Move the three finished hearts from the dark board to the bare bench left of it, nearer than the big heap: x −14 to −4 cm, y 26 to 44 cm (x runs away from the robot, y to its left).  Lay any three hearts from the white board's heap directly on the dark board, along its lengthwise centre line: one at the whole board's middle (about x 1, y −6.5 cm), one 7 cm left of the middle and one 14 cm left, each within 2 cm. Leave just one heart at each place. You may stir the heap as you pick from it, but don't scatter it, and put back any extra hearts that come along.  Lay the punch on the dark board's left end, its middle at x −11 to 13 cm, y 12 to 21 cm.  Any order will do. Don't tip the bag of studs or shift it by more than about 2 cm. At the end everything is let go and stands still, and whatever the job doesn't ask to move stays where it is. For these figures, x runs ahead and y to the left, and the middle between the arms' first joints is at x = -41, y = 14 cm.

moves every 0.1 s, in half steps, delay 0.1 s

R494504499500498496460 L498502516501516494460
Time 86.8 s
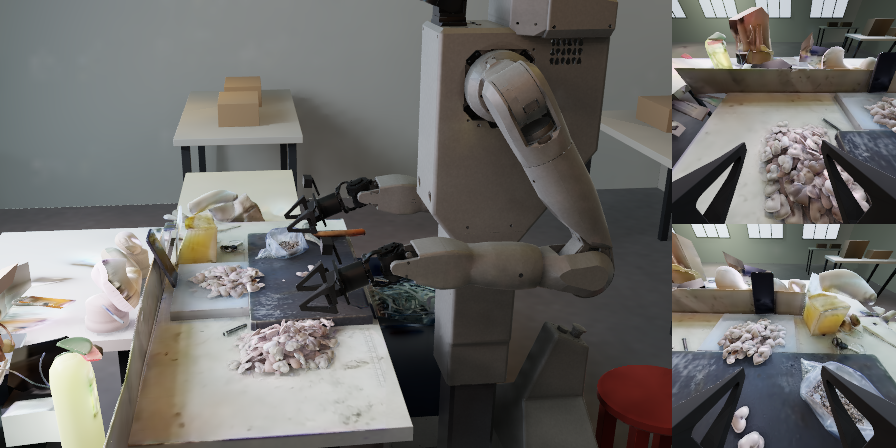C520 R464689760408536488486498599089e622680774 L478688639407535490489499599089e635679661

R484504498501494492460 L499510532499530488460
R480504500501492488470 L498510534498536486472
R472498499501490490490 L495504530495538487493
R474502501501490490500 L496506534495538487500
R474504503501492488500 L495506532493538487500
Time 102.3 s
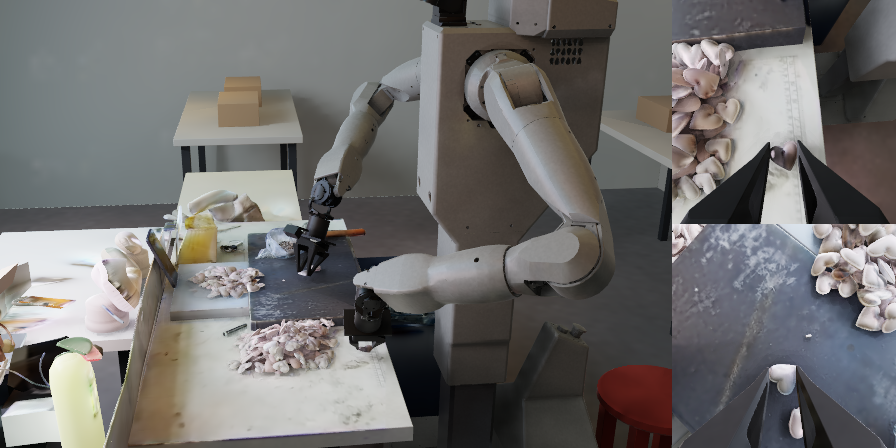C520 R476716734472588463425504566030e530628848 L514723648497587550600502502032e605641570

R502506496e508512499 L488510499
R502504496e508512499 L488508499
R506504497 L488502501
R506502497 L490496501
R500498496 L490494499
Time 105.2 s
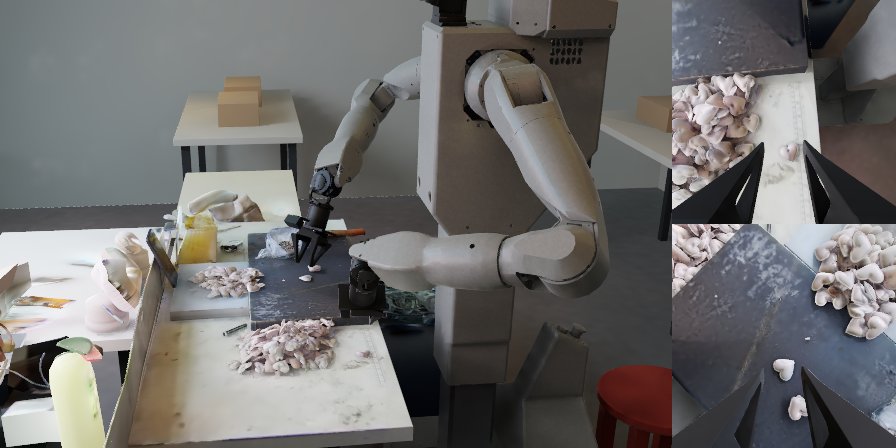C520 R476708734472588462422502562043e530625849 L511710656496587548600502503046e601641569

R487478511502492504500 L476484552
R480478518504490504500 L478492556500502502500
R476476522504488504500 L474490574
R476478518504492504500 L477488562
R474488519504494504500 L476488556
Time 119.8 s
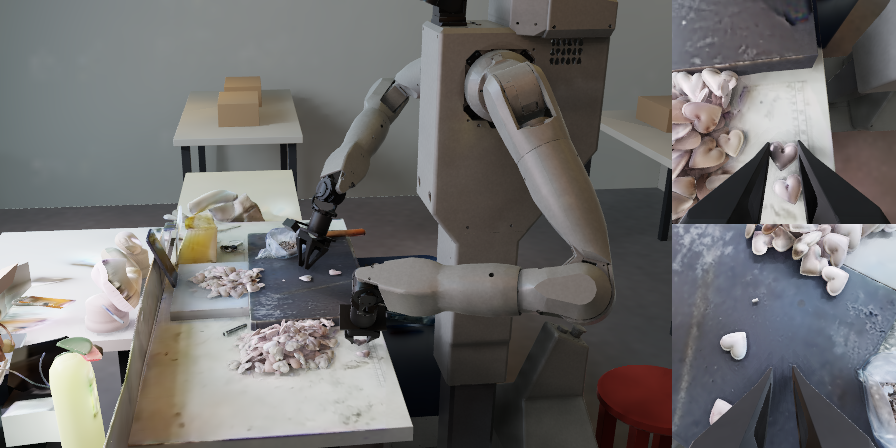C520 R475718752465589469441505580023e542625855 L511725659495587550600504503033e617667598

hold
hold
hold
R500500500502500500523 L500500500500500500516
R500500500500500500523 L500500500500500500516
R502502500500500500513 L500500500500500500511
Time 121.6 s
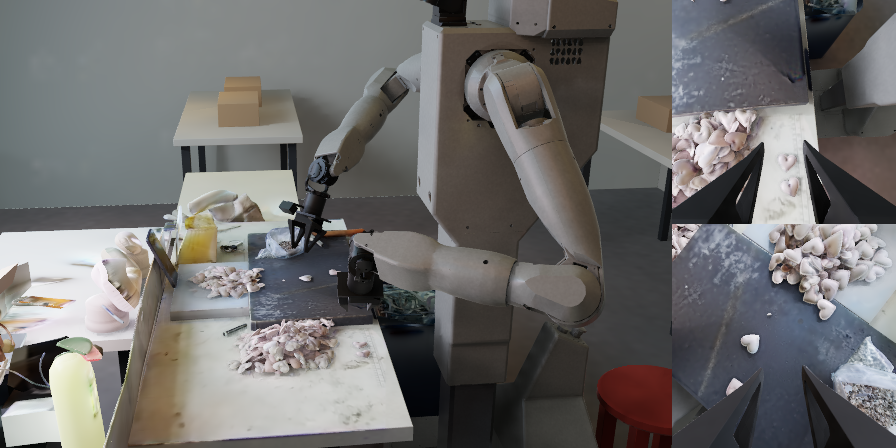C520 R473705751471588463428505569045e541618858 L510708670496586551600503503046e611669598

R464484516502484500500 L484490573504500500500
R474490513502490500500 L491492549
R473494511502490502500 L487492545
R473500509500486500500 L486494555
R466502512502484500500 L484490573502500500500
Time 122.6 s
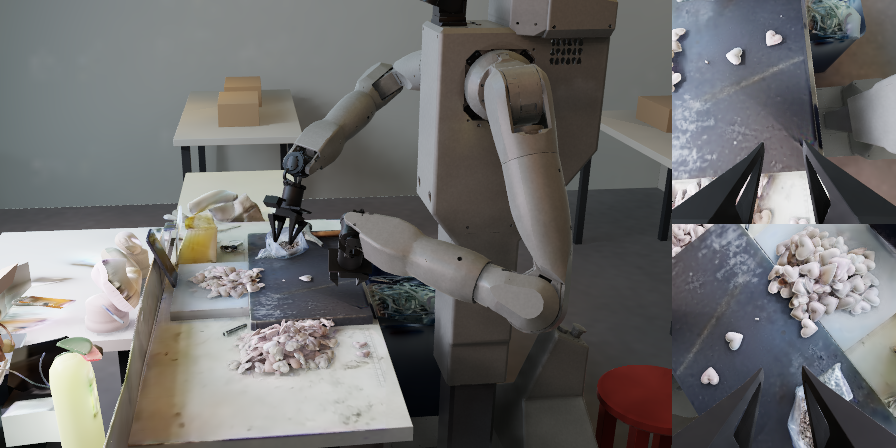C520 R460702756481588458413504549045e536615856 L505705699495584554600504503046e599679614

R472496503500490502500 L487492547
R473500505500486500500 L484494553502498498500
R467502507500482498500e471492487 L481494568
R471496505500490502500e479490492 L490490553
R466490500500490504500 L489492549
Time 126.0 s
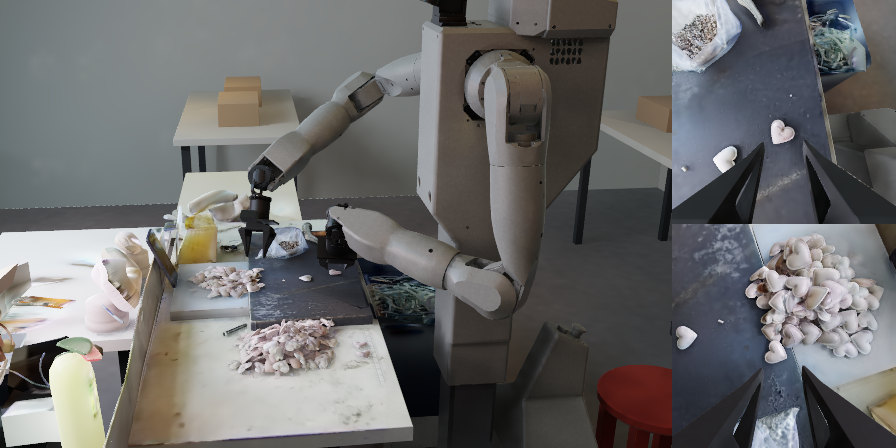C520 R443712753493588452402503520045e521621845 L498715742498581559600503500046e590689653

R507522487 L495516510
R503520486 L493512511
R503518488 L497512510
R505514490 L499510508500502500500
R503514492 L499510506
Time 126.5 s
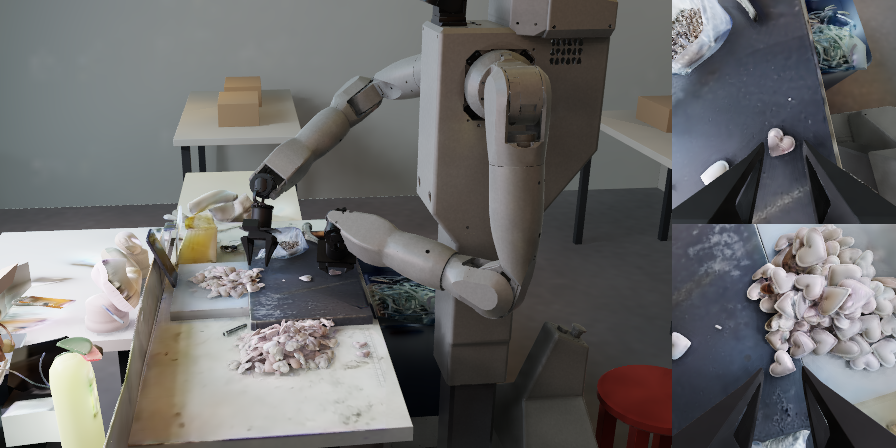C520 R444716750494588453402503519045e520623843 L498718744499581559600503498046e589689655

R501514492 L499512508
R501516494 L497510510
R503512494 L499510508
R504506496 L502510502
L502508498
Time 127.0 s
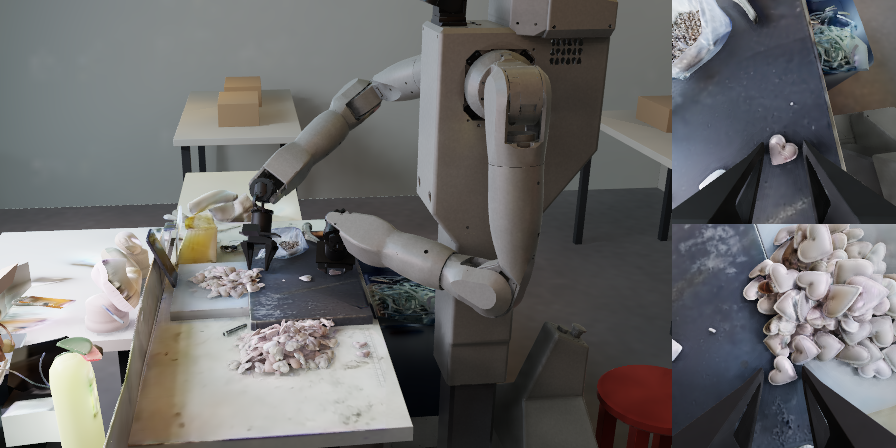C520 R444719748494588453402504520045e519625842 L497719746498580559600504497046e589689656

L500506498
L500506498
L500506498
L500506498
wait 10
R500502502502502500478 L500502500500500500477
R500502502502502500478 L500502498500500500477
R500500500500500500488 L500500500500500500488
R500500500500500500491 L500500500500500500492
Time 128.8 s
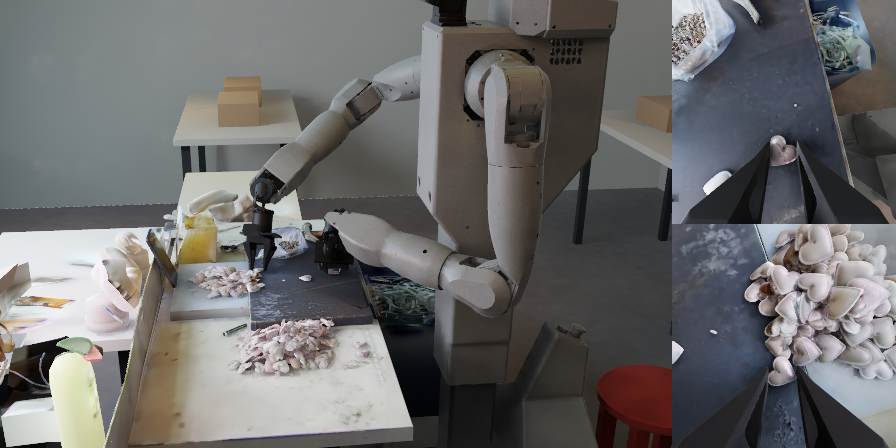C520 R445719748494588452402504520032e519625842 L496719747497580560600505497031e588689656

R500500498500500500492 L500500500500500500493
R500500500500500500492 L500500500500500500493
R500486500 L502480498
R500472500 L500462498
R504458502500506500490 L505446476
R506448505500514500490 L505442452
R507454509500520500490 L505458432
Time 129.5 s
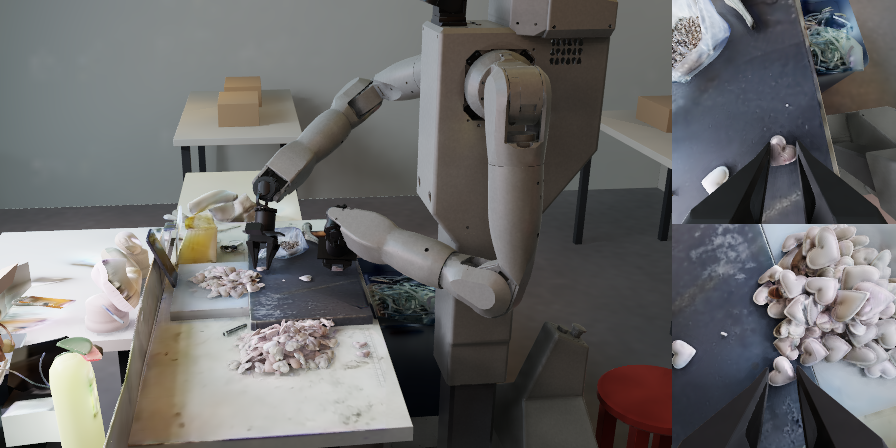C520 R447716747493588453403504523032e521624843 L499715745500581559600503496031e589689654

R515466510500520500490 L505482420500496502490
R523478507500518498490 L514494425
R533490508500516496490 L522496428502498498504
R531494507500518498490 L520492428
R531492507498518498490 L518490427
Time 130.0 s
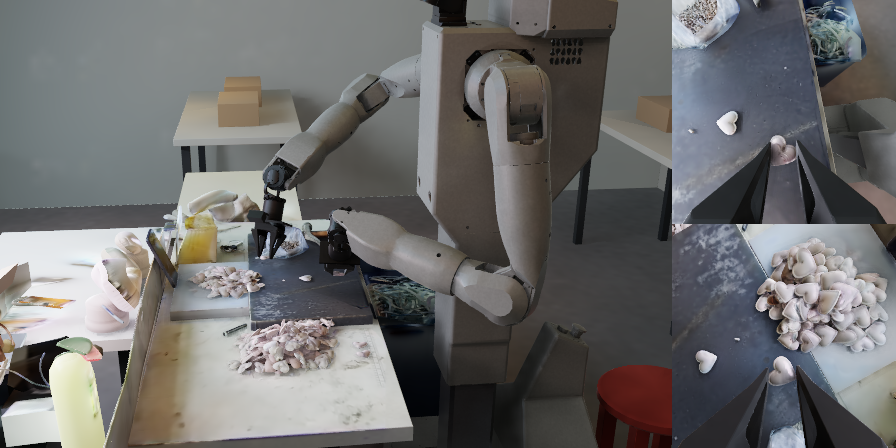C520 R450710748484588456408503539032e526622848 L500712727498581559600503499030e594688642

R519492506498510498490 L509492453e513490455
R519496506500510498490 L511494455e515490453
R520494504500516500490 L514492443500500502500
R528492505498518498490 L512486429
R526498505498510496490 L509494451
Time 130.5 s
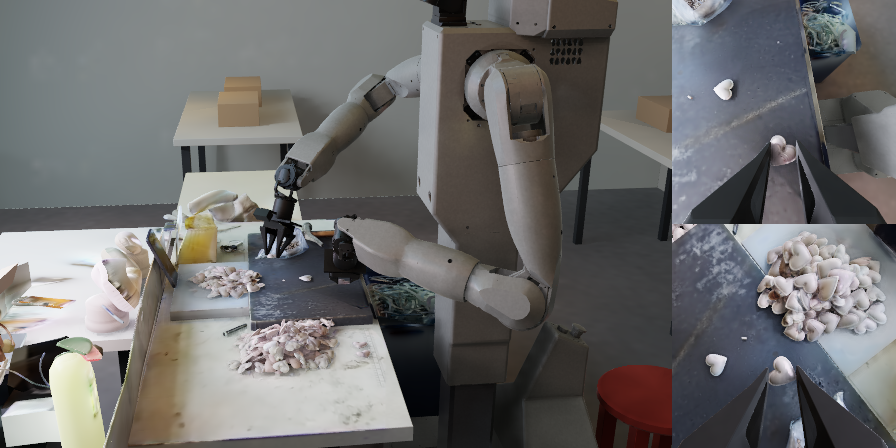C520 R455709749477588458414503552032e531623851 L503712712498581558600503499030e599685632

R521498506500510498490 L513496453502498500500
R522494504500516500490 L512490445
R528492503498518500490 L515488431e530478445
R522498502498510498490 L511496451e515482453
R519498506500510498490e507488509 L509494451500500502490
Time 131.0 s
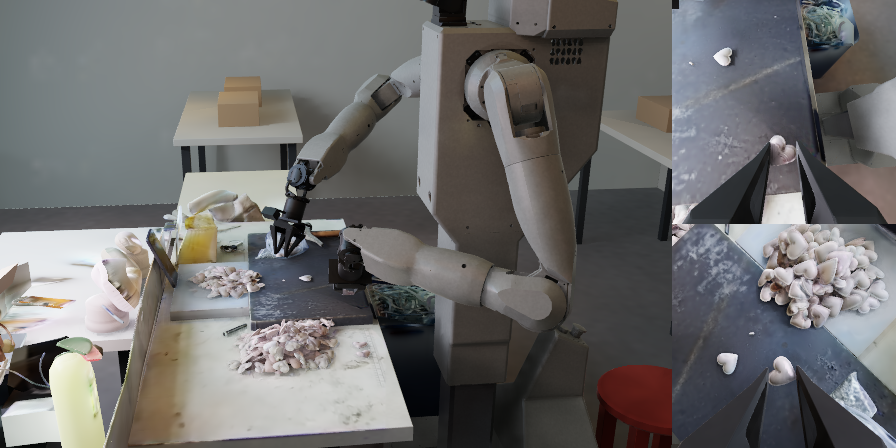C520 R461709750473588461422503562031e536623853 L506712697497581558600502501031e606682622

R520494504500516498490e507488509 L508488443
R522488502498518500490 L517488435502500502504
R508484499498510502490 L511494451
R518494502498510500490 L511494455500500500490
R522496504498516500490 L514492449
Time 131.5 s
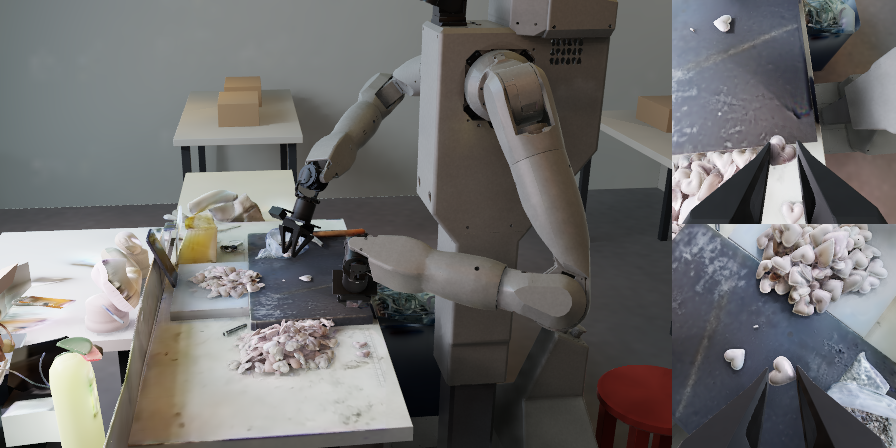C520 R466709751468588465430503571031e538622855 L508713683497582558600503502031e611677613

R530500503498518498490 L513492435502498502504
R534506504498514498490 L515516435
R528508501498512500490 L515528455500500500490
R524508503498508500490 L511528471
R514514501 L505528487502500500504
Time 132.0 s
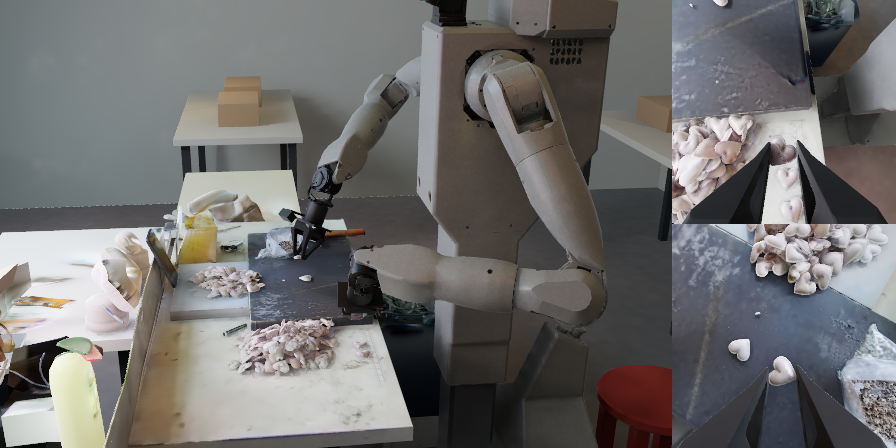C520 R473712752465588470440503580031e542623856 L510715670496582558600504503031e616673607

R506514501 L500522498
R502512500 L498518502502500502490
R500512500 L498514502
R496506500 L497508506502500502504
R494504497 L497506506
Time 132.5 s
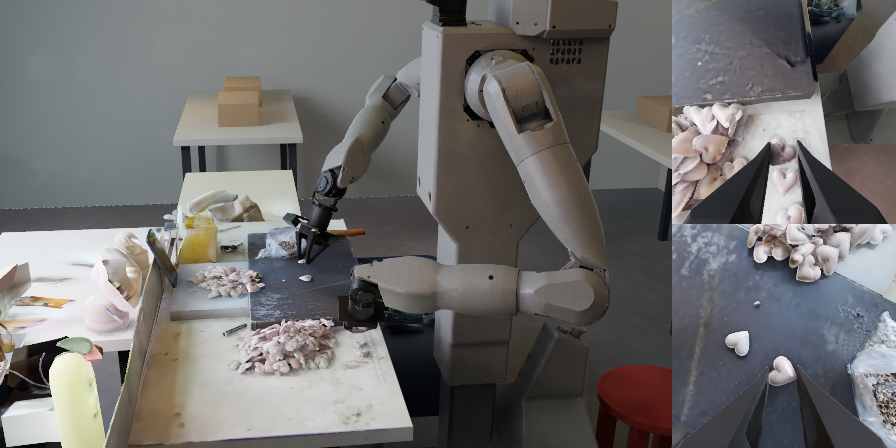C520 R475715753464589470441503581031e543624856 L511722667496582558600503503030e618673608

R494504497 L497506506502500502490
R496506496 L497506506
R496508496 L497508506502500502504
R496506496 L497504506
R496500496 L497498506502500502490e499498494
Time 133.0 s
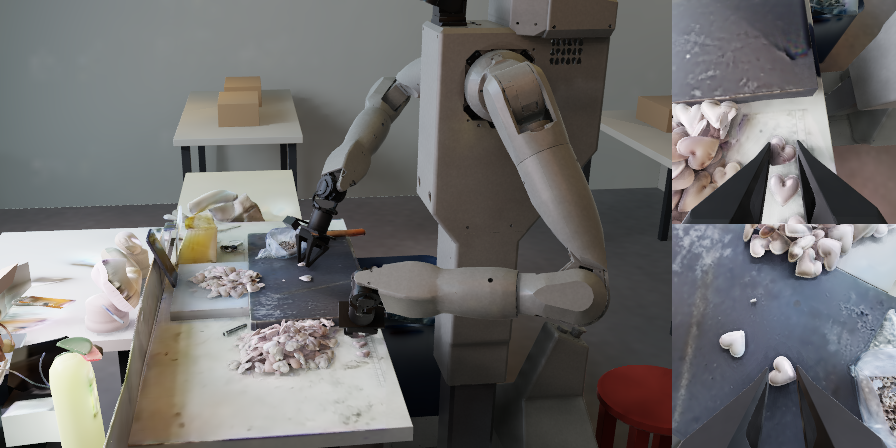C520 R475717753464589471441503581031e543625856 L511725668496581558600503503031e618673608

R496496496 L497494506
R494496495 L498496504502500502504
R496496496 L498494504
R496494496 L498494504500500500490
R494496497 L498496502
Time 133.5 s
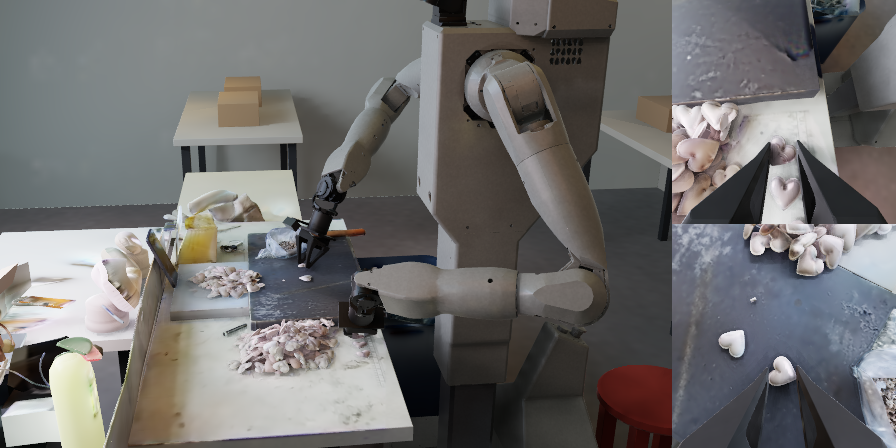C520 R475718753464589470441503581031e543625855 L511726668495581558600504503031e618673608

R496496498 L500496504502500500504
L500496504
L500496502500500500490
hold
L500500498500500500504
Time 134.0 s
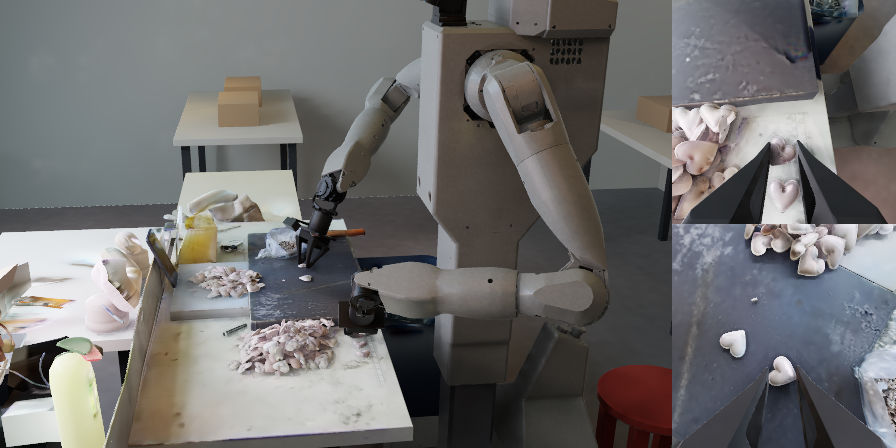C520 R475718752465588470441504580031e543625855 L511726669495581559600504503031e618673608

R500500500500500500514 L498500498500500500517
R500500500500500500514 L498500498500500500516
R500500500500500500511 L498500498500500500511
L500500500
hold
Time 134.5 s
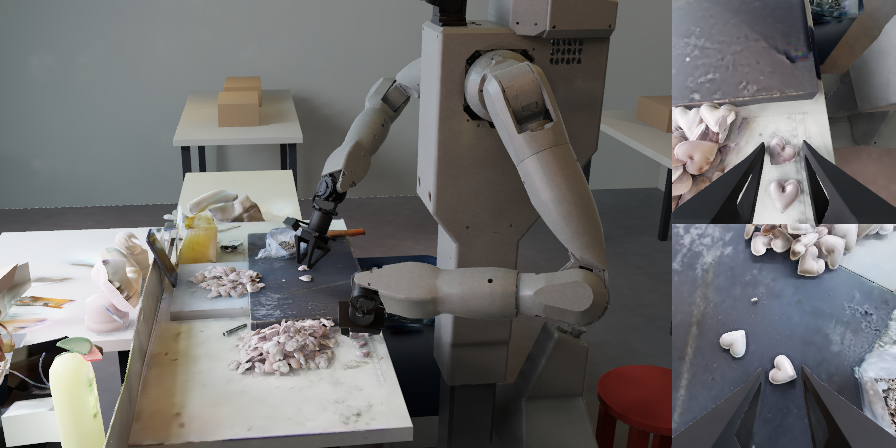C520 R475718752465588470441504580043e543625855 L511726669495581559600504503045e618673608

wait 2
R500476500 L500494496
R500452500 L501488492
R494430497500486500500 L503486490
R482420500502474502500 L501484486
R481444504504480504500 L503488494
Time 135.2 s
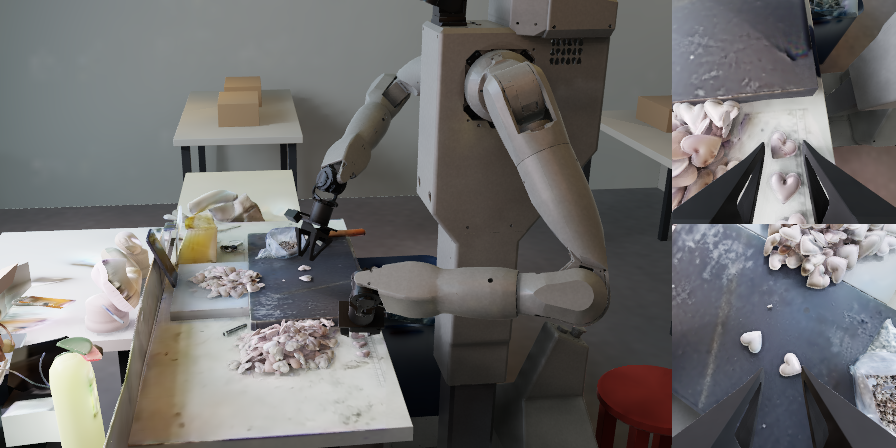C520 R477709750468589466435506576043e542622857 L511724667495581559600504503045e618672607

R460458496503478506500 L505488494
R454466479502468502500 L505484492
R463478484502478500500 L505486492
R444482480501480506500 L503484490
R439490471502470504500 L505480490
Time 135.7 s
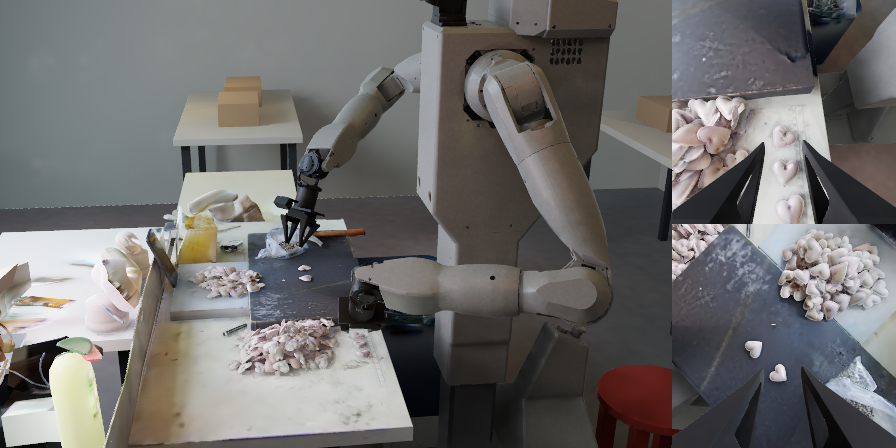C520 R468700748474588461420503560043e537619856 L511721665495581559600504503045e618671605

R450494477502478502500 L503484492
R443488472502478504500 L501482490
R441488466500470504500 L503478488
R446494478502478504500 L503480490
R439486471499478506500e443486468 L503480490
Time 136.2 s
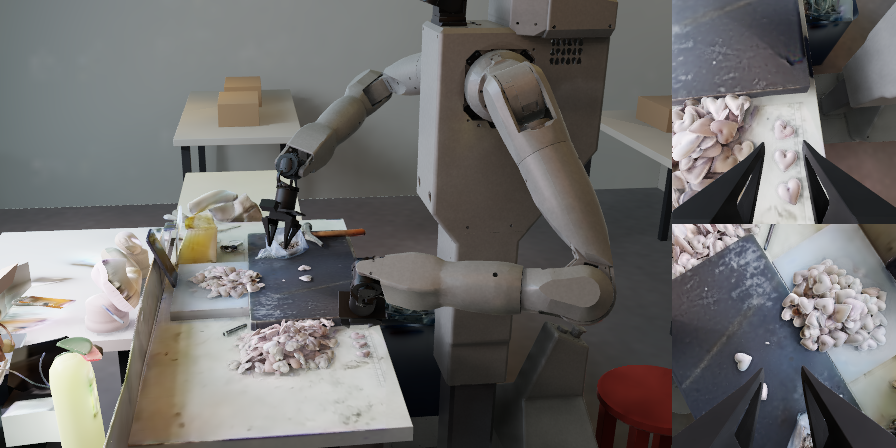C520 R457700742483589457408501539043e526620849 L511716662495581559600504503045e619670603

R439488465500470502500e436484461 L505478490
R442490478502476504500e445486466 L507482495
R429482468499476508500 L503482490
R438482459498468504500 L505480490
R446494478502478504500 L503482492
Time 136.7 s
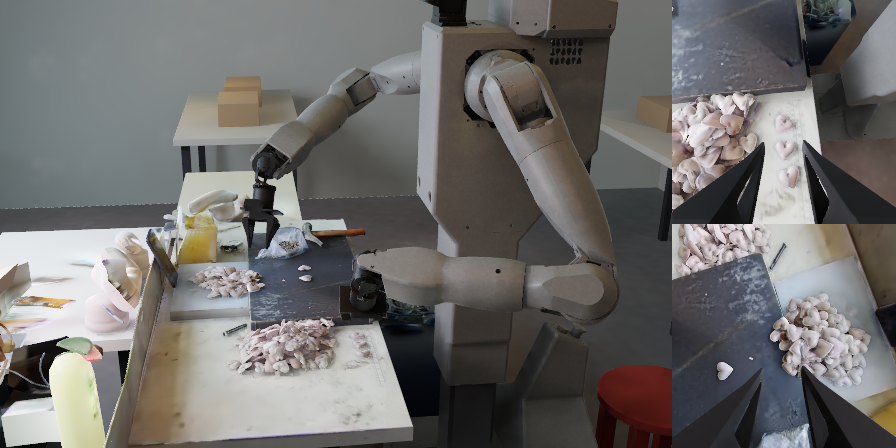C520 R445698735492588454401500516043e514618841 L511711660495581559600504503045e619668601

R447492468499478506500 L503484492
R453496465500472502500e459512451 L505484492
R448502478502478504500e465518452 L505486494
R465508468498486502500 L503488494
R489524473500488500500 L502488496
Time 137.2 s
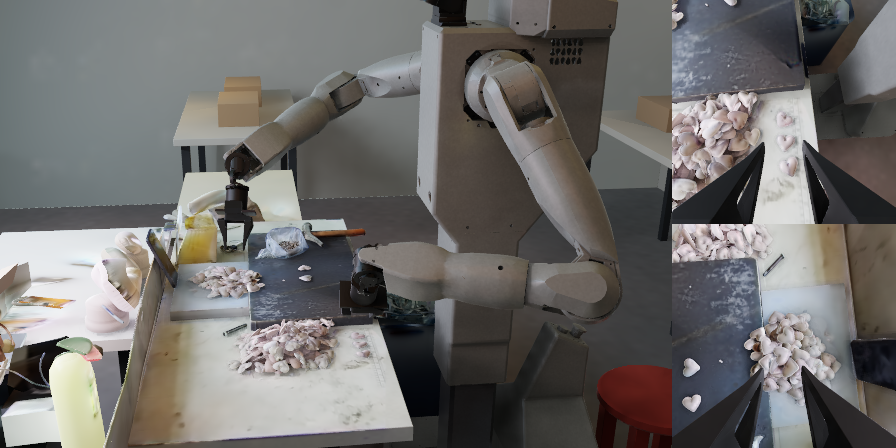C520 R432696728498588453400496496043e504618831 L511708658495581559600504503045e619667599

R492532481502490500500 L502488496
R492522483500492500500 L502490496e500488484
R493512489 L504494498e500488486
R495510493e501520490 L503496494
R499512494e505522492 L500494496
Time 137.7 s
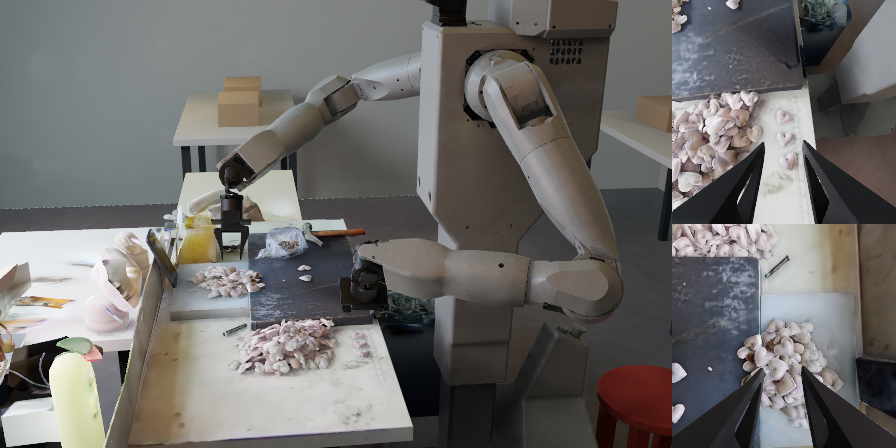C520 R430701724502588453401496489043e500621825 L512705656496581558600503503045e619665597

R503520494 L502494500
R509524493 L502492500
R505520492 L502492498
R500512496 L502494500
R498506498
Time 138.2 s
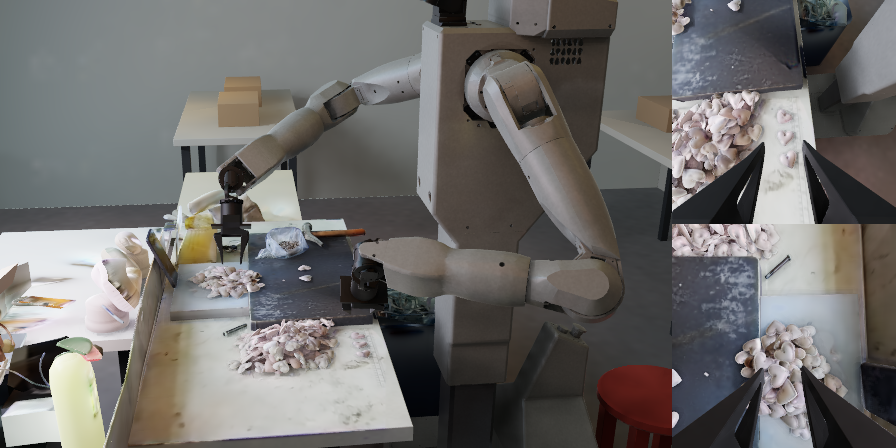C520 R430704722503588453401497489043e501624823 L512704656495581559600504503045e619665596

R498502502
hold
R498504502
hold
hold
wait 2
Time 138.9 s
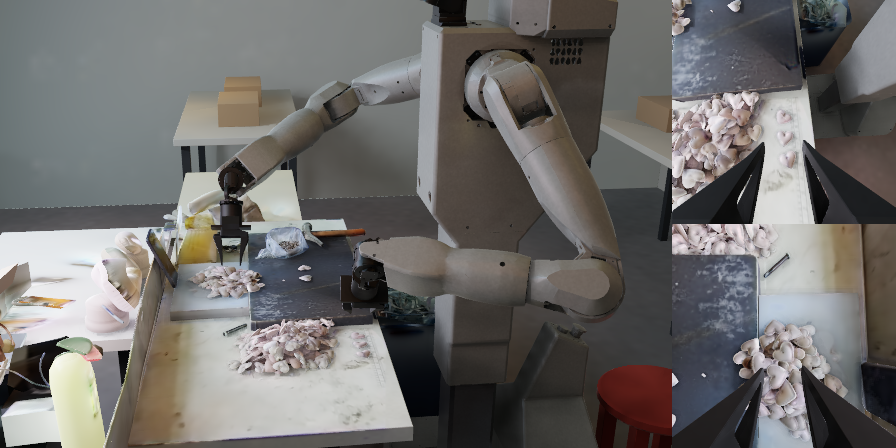C520 R430705723502588453401497489043e501624823 L512704656495581559600504503045e619665596

hold
R501514490
R502526484
R504526482
R508522485
R501518488
R497516492
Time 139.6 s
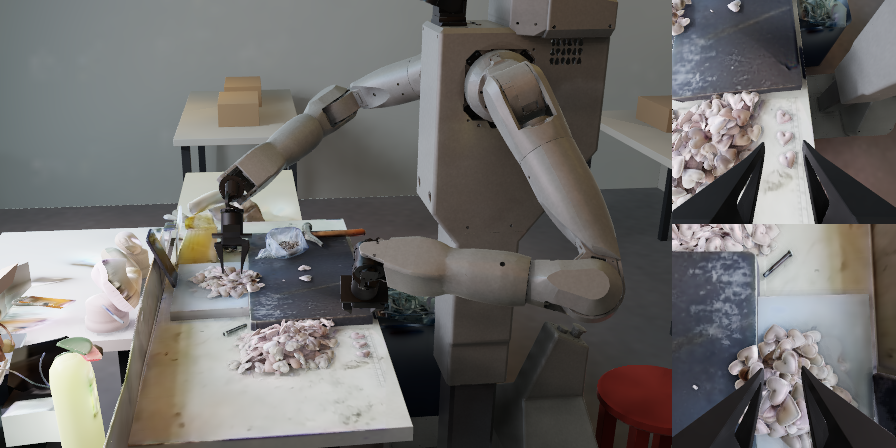C520 R431710720502588453401497489043e500627820 L512704656495581559600504503045e619665596

R499514492
R503510492
R503510494
R501512494
R499512494
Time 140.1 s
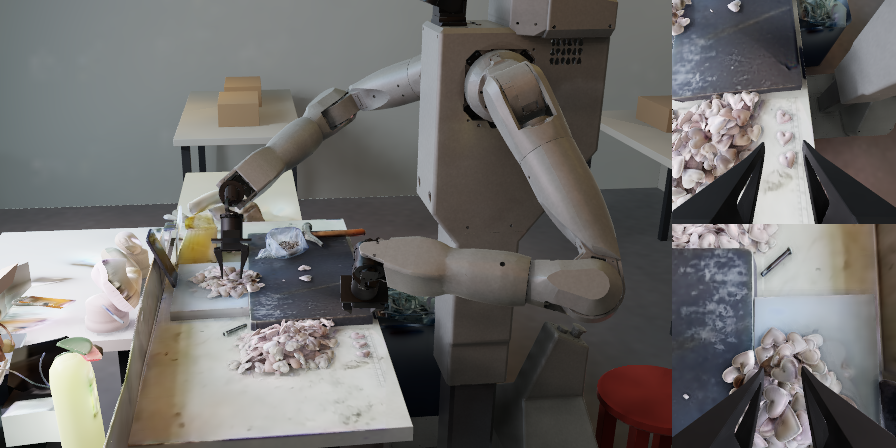C520 R431712718502588453401497489043e500628818 L512704656495581559600504503045e619665596

R501508494
R500502496
hold
hold
hold
R498500500500500500479
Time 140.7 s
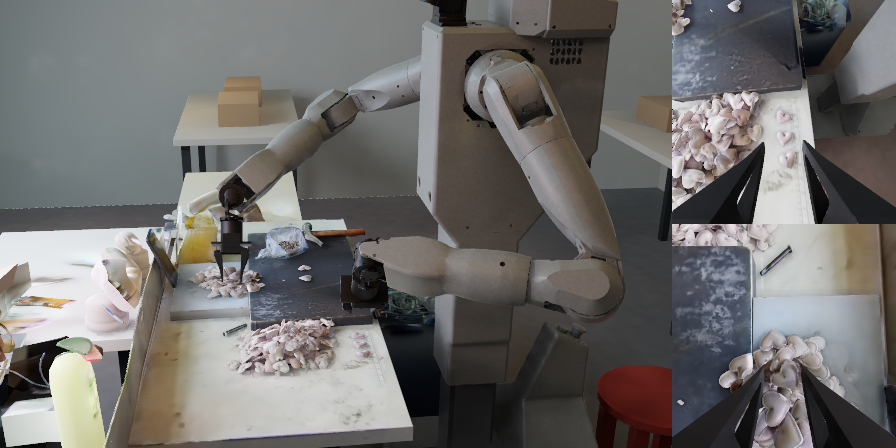C520 R431714717502588453401497489043e500629817 L512704656495581559600504503045e619665596

R500500500500500500479
R500498500500500500489
R502500500500500500493
R500500500500500500493
R500500500500500500493
hold
R500500500500500500504
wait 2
R502480500
R504462500
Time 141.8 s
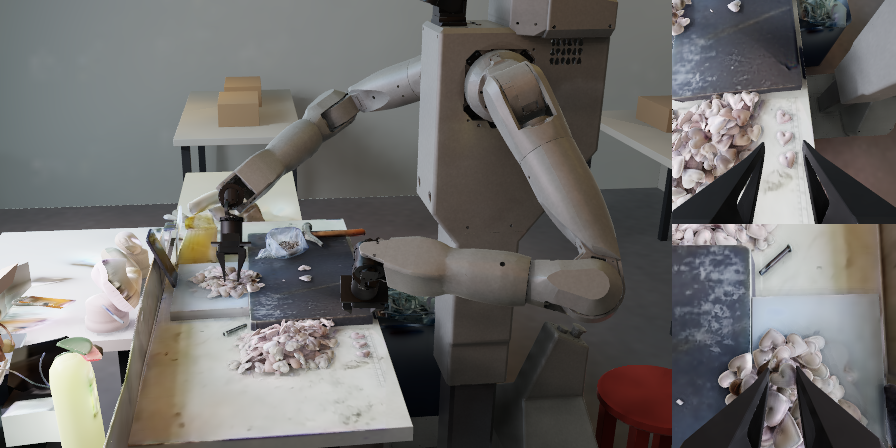C520 R431714717502588453401497489030e500629818 L512704656495581559600504503045e619665596

R530456499500508498500
R544454503500518498490
R566474505498522496504
R578498506499522494500
R586516507501520492500e552532538
